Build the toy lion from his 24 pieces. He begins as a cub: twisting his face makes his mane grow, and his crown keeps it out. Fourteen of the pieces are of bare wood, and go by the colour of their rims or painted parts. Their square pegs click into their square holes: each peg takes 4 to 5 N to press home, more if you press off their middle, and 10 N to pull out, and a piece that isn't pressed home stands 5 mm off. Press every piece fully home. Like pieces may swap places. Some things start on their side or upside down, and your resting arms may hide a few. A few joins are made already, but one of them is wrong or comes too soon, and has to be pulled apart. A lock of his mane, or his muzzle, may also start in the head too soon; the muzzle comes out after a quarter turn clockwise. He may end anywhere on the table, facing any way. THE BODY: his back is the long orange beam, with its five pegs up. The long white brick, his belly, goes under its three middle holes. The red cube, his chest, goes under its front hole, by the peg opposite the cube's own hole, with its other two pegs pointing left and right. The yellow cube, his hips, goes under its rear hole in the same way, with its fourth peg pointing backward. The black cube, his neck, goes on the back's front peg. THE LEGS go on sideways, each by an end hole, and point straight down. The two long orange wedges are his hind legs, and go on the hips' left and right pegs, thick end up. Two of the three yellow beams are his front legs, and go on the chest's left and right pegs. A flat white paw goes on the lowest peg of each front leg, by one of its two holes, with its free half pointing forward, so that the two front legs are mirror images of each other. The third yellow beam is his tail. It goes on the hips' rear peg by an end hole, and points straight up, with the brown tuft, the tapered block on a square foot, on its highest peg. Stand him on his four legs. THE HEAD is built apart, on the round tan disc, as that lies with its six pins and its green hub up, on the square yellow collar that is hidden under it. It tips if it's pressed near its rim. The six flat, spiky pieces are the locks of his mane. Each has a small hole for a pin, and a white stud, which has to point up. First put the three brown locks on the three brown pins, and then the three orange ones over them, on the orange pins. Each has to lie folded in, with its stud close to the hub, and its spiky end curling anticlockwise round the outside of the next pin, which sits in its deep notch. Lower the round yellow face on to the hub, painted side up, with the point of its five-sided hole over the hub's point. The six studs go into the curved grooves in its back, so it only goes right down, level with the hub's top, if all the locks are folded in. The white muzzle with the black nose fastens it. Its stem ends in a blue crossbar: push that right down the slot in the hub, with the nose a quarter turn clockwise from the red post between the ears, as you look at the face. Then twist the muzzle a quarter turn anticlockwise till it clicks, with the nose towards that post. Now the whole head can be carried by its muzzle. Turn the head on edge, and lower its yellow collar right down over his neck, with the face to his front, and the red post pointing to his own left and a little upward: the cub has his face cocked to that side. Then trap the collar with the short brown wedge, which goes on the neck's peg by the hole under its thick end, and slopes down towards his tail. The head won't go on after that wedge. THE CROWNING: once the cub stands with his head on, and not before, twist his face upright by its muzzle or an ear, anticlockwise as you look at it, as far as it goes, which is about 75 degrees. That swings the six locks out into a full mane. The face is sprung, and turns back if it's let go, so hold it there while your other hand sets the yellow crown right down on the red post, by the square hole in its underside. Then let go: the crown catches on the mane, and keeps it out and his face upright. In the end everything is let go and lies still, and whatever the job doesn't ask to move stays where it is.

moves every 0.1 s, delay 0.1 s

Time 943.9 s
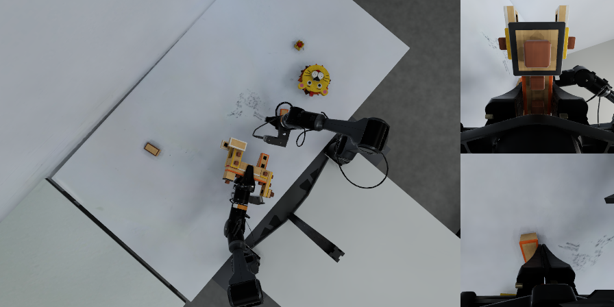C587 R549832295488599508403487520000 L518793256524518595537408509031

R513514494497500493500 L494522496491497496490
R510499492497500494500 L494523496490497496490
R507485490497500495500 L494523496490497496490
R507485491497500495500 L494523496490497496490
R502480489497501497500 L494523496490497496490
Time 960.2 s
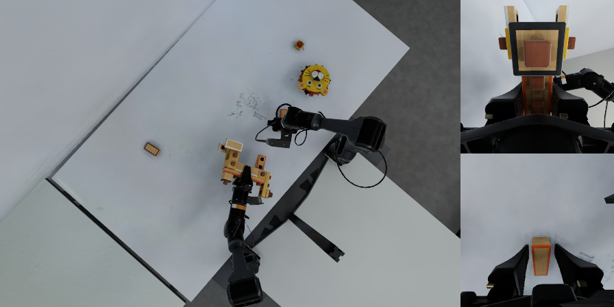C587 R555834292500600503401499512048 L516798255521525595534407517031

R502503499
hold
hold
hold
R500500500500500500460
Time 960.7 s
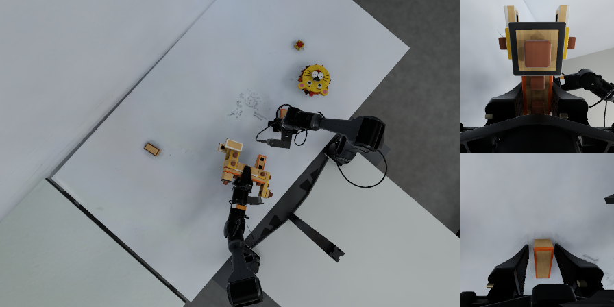C587 R555835292501600502401501512048 L516798255521525595534407517031

R500500500500500500460
R500500500500500500466
R500500500500500500469
R500500500500500500469
R500500500500500500469
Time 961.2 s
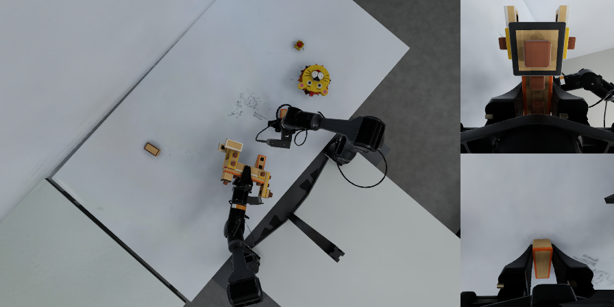C587 R555835292501600502401501512031 L516798255521525595534407517031

R497486499501500501490
R493472497
R483459490502501505490
R476453483503502508490
R471452475502503510490
R470451470501504511490
R472451465500504512490
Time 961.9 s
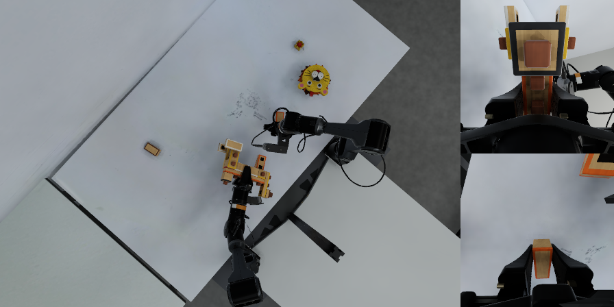C587 R547822286493600504401493513031 L516798255521525595534407517031

R474451461499504513490
R478453457497505513490
R480455454496505513490
R484458452494505513490
R486459450493504514490
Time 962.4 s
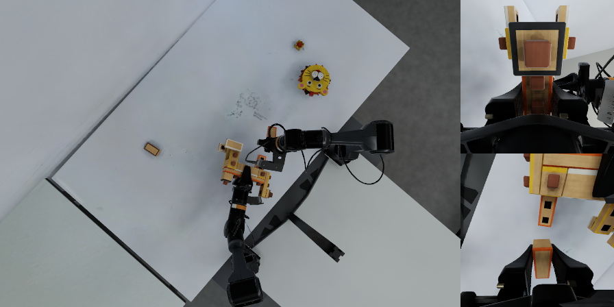C587 R537806268478598501404478518031 L516798255521525595534407517031

R490466458492504512490
R493473468493504510490
R494480477494503508490
R494482482495503507490
R494484486496502506490
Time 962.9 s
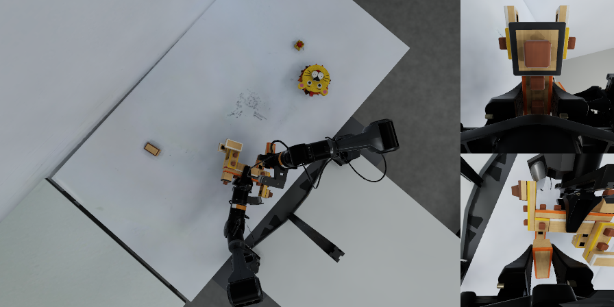C587 R534798253469595495407471523031 L516798255521525595534407517031

R495488489497502505490
R495491491497502504490
R495494491497502504490
R495496492497502503490
R495499491497502502490
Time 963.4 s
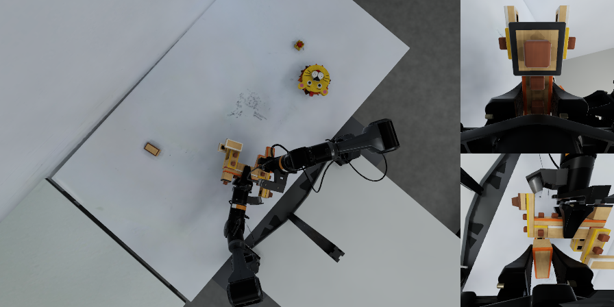C587 R533797249467594492408470525031 L516798255521525595534407517031

R496501492497502501490
R497501493498501501490
R498499495
R499497497
R499497497
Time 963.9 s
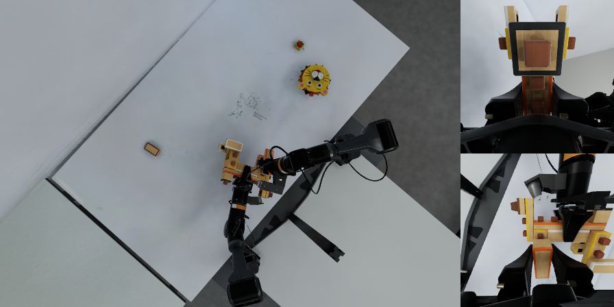C587 R533798248466594491408470527031 L516798255521525595534407517031

R499497498
R499497497
R498496497
R498496498
R498496498
R498496498
R498496498
R498496498
R498496498
R499497498
R499497498
R499497499
R499497499
R499497499
R499497500
R499497500
R499497500
R499497500
R499497500
R499497500
R499498499
R499499497498501502490
R498500494498502502490
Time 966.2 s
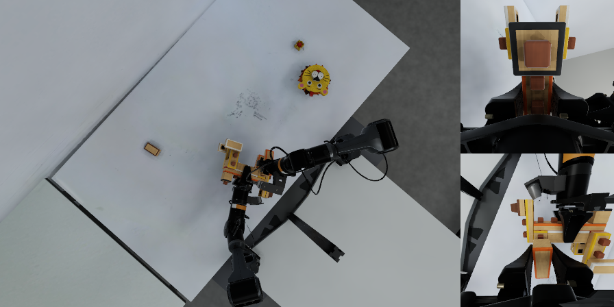C587 R532798247466594491409469527031 L516798255521525595534407517031

R498501494497503502490
R499503494498503502490
R500505497
R501506498500501499490
R501506501
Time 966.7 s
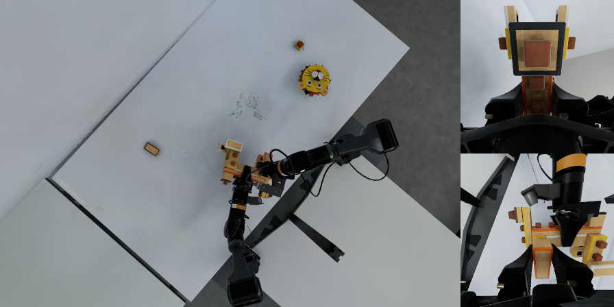C587 R531798244463592488411468531031 L516798255521525595534407517031

R502506501
R502506501
R502506501
R501505501
R501505501
R501504501
R501504501
R501504501
R501504501
R501504501
R501504501
R501503500
R500501500
